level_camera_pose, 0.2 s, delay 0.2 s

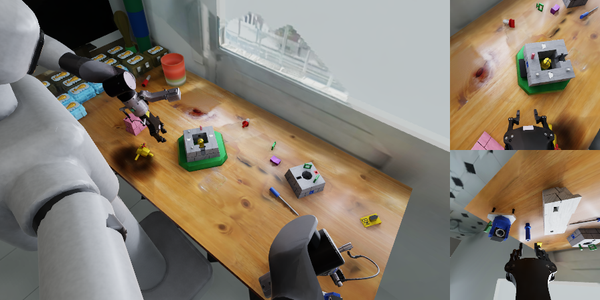R 263 628 146, 47 87 15, -31 0 95, 33. L -244 694 630, 34 94 4, 11 0 -99, 41. Camera 735, 0 78 62, 100 0 0
R566657287547587515469500595033 L439673408534594504511500401041

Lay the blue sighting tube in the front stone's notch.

R567660287548587514472501596033 L439673408535594504511500401042
